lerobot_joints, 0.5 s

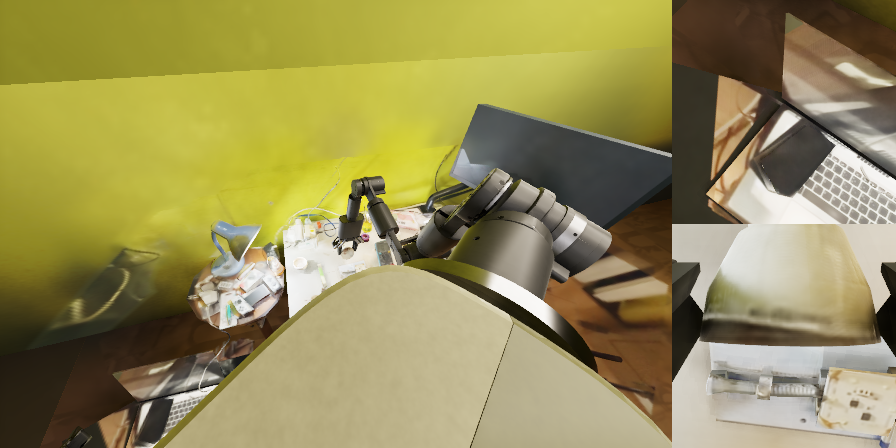R joints -78 72 119 -83 13 101 0, 471 -538 75, 4 4 -100, -51 -86 -6, 58. L joints -80 -90 105 -99 19 44 -22, 596 409 98, 74 1 -68, 1 -100 0, 78. Torso joints 155. Base. Head -49 46. Camera 98 -46 876, 46 -52 -72, -75 -67 0
{"right_j1.pos": -78.0, "right_j2.pos": 71.5, "right_j3.pos": 119.3, "right_j4.pos": -82.7, "right_j5.pos": 13.4, "right_j6.pos": 101.4, "right_j7.pos": 0.4, "right_grip.pos": 75, "left_j1.pos": -79.7, "left_j2.pos": -90.1, "left_j3.pos": 105.2, "left_j4.pos": -99.5, "left_j5.pos": 19.4, "left_j6.pos": 44.3, "left_j7.pos": -22.4, "left_grip.pos": 100, "t1.pos": 155.0, "forward.pos": 0.0, "left.pos": 0.0, "turn_left.pos": 0.0, "pan.pos": -48.8, "tilt.pos": 45.8}

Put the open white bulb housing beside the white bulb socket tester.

{"right_j1.pos": -71.3, "right_j2.pos": 71.9, "right_j3.pos": 106.8, "right_j4.pos": -73.6, "right_j5.pos": 14.4, "right_j6.pos": 97.5, "right_j7.pos": -14.6, "right_grip.pos": 60, "left_j1.pos": -79.7, "left_j2.pos": -90.1, "left_j3.pos": 105.2, "left_j4.pos": -99.5, "left_j5.pos": 19.4, "left_j6.pos": 44.3, "left_j7.pos": -22.4, "left_grip.pos": 100, "t1.pos": 155.0, "forward.pos": 0.0, "left.pos": 0.0, "turn_left.pos": 0.0, "pan.pos": -48.7, "tilt.pos": 45.8}
